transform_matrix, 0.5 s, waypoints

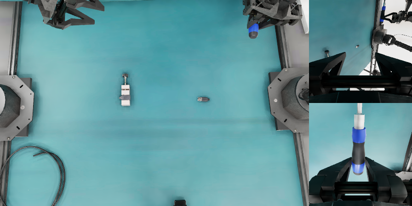R 205 -304 118, -1 23 -97, -10 -97 -23, 25. L 186 137 232, 0 -83 -55, 1 -55 83, 63. Camera -153 -2 784, 20 -1 -98, -3 -100 0
right matrix: 0.995 -0.102 -0.007 0.205 -0.097 -0.967 0.234 -0.304 -0.031 -0.232 -0.972 0.118; gripper: 0.025
left matrix: 1.000 0.005 0.003 0.186 0.006 -0.553 -0.833 0.137 -0.003 0.833 -0.553 0.232; gripper: 0.063

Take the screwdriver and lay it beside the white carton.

right matrix: 0.989 -0.138 -0.057 0.217 -0.138 -0.990 0.003 -0.380 -0.057 0.005 -0.998 0.052; gripper: 0.000
left matrix: 1.000 0.006 0.003 0.186 0.006 -0.553 -0.833 0.137 -0.003 0.833 -0.553 0.231; gripper: 0.064
